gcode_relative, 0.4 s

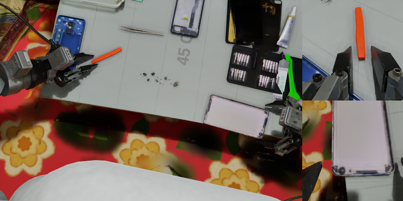R 287 -224 16, 4 61 -79, 100 -7 0, 93. L 355 222 14, 48 -63 -61, -80 -60 0, 23. Camera 109 17 1053, 17 4 -98, 21 -98 0

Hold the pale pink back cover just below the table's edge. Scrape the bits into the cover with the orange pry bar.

T1 G91 G1 X0.0 Y0.1 Z-6.5 A0.0 B0.2 C0.1 S61.8
T2 G91 G1 X0.5 Y-0.4 Z-4.8 A-0.2 B0.0 C-0.3 S0.0
